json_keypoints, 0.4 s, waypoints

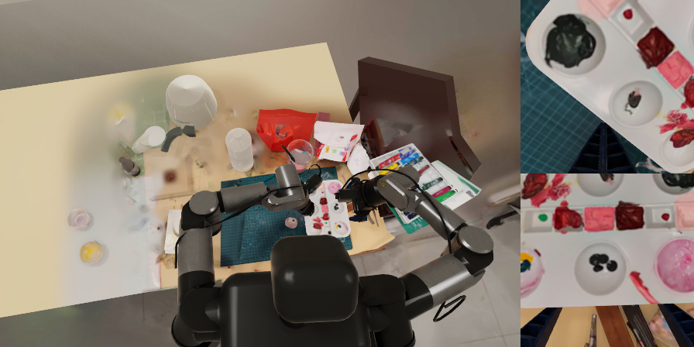R 338 -263 45, -2 35 -94, 100 3 -1, 97. L 331 -89 49, 1 -22 -98, -68 -72 16, 0. Camera 48 58 1303, 32 0 -95, -5 -100 -1
{"right": {"points": [340.5, -304.7, 157.7, 279.7, -264.9, 45.7, 396.3, -261.6, 44.4]}, "left": {"points": [330.3, -62.3, 165.9, 324.5, -96.1, 50.5, 338.0, -81.7, 47.3]}}

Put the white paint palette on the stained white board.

{"right": {"points": [341.8, -295.6, 217.6, 282.3, -253.6, 106.1, 397.9, -249.0, 106.2]}, "left": {"points": [330.0, -68.5, 226.7, 324.9, -105.8, 112.4, 338.6, -91.6, 108.9]}}
